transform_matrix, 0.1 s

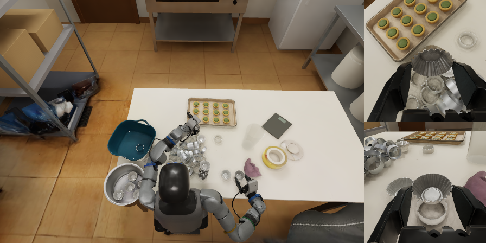R 146 -336 54, 93 31 -18, 31 -95 -5, 51. L 412 -101 158, 58 -50 -65, -74 -66 -15, 52. Camera -193 -20 1123, 56 -1 -83, -3 -100 -1
right matrix: 0.191 0.310 0.931 0.146 0.012 -0.949 0.314 -0.336 0.982 -0.049 -0.185 0.054; gripper: 0.051
left matrix: 0.348 -0.738 0.578 0.412 -0.566 -0.657 -0.498 -0.101 0.747 -0.154 -0.647 0.158; gripper: 0.052

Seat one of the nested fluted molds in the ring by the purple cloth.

right matrix: 0.193 0.310 0.931 0.143 -0.006 -0.948 0.317 -0.337 0.981 -0.066 -0.181 0.035; gripper: 0.036
left matrix: 0.348 -0.739 0.577 0.412 -0.566 -0.656 -0.499 -0.101 0.747 -0.153 -0.647 0.158; gripper: 0.047
